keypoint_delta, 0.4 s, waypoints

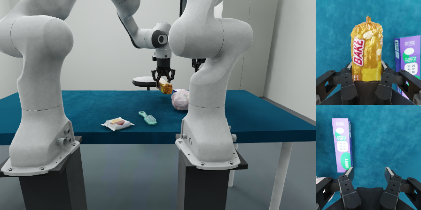R 252 183 1194, 0 100 0, 92 0 40, 62. L 32 253 1190, 0 100 3, 96 -1 27, 50. Camera 339, 0 30 95, 100 0 0

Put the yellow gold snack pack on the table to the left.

R500500500 L498493494504500494496499491
